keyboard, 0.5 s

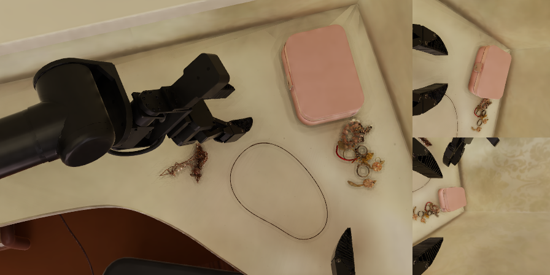R 252 879 65, -1 28 96, 100 1 0, 105. L 49 1015 269, 63 73 27, 48 -9 -87, 55. Camera 1076, 0 98 21, 100 0 0

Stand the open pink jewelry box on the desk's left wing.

L> d29 f3 w33 i10 e11 l14 x7
